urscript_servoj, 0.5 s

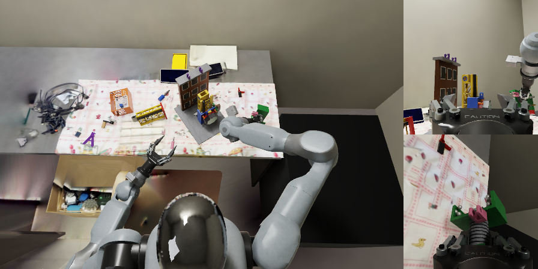R joints 35 54 -88 92 131 -36 83, 598 -324 101, 46 -61 -65, 6 -70 71, 34. L joints 72 -51 -15 -101 -38 -26 25, 471 122 149, 73 -65 22, -67 -75 -1, 77. Camera -1 -19 1221, 43 -1 -90, -2 -100 0
servoj([0.6041, 0.9395, -1.5438, 1.6101, 2.2784, -0.6321, 1.4483]) # right
rq_move(169) # right
servoj([1.2598, -0.8940, -0.2586, -1.7560, -0.6655, -0.4550, 0.4295]) # left
rq_move(59) # left

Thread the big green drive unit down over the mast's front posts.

servoj([0.6741, 1.0845, -1.7640, 1.5682, 2.3766, -0.6255, 1.4529]) # right
rq_move(255) # right
